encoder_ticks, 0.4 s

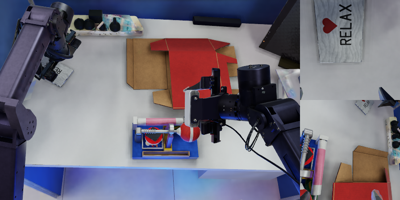R joints 14 75 65 -42 -34 -78, 301 -132 228, 35 68 -65, 86 3 50, 64. L joints -12 141 140 -82 -8 -74, 492 233 91, 12 10 -99, 89 -45 6, 84. Camera 6 4 868, 43 -5 -90, -1 -100 5
2211,2902,2792,1565,1658,1157,64,1915,3652,3637,1110,1951,1209,84

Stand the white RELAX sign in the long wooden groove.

2211,2902,2793,1567,1658,1159,63,1923,3677,3653,1115,1926,1227,85
